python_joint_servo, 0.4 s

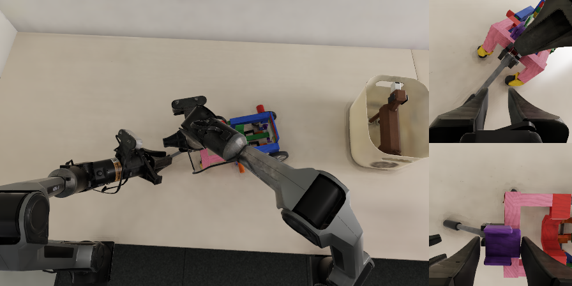R joints 53 119 -100 -7 63 42, 298 61 125, 23 8 -97, 24 -97 -2, 45. L joints 0 92 -19 79 -49 -55, 258 146 94, 43 -71 -56, -61 -69 39, 22. Camera -3 0 878, 37 2 -93, 6 -100 0
right.servo_j([0.923, 2.072, -1.744, -0.123, 1.096, 0.725])
right.gripper.move(0.045)
left.servo_j([-0.006, 1.607, -0.338, 1.374, -0.850, -0.963])
left.gripper.move(0.022)

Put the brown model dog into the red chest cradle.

right.servo_j([0.917, 2.037, -1.771, -0.118, 1.146, 0.714])
right.gripper.move(0.044)
left.gripper.move(0.023)
